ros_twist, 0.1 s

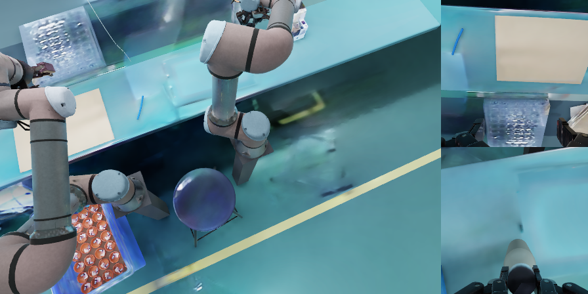R 478 -504 929, -1 0 -100, 20 98 0, 31. L 375 360 1177, 48 1 -88, 0 100 1, 88. Camera -340 4 1962, 30 -13 -95, -40 -92 0

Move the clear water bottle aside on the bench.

right_twist: {linear: {x: 0.003, y: 0.006, z: 0.002}, angular: {x: 0.00, y: 0.00, z: 0.00}}
right_gripper: {position: 0.000}
left_twist: {linear: {x: 0.000, y: 0.000, z: 0.000}, angular: {x: 0.00, y: 0.00, z: 0.00}}
left_gripper: {position: 0.088}
